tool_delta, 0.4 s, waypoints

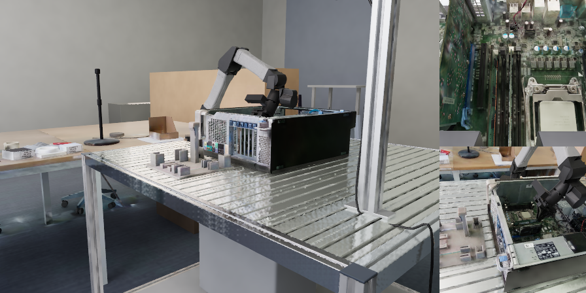R 174 227 1380, -45 81 -37, -62 2 79, 11. Camera 283, 0 18 98, 100 0 0

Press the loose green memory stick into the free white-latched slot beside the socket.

R527497470500499502501
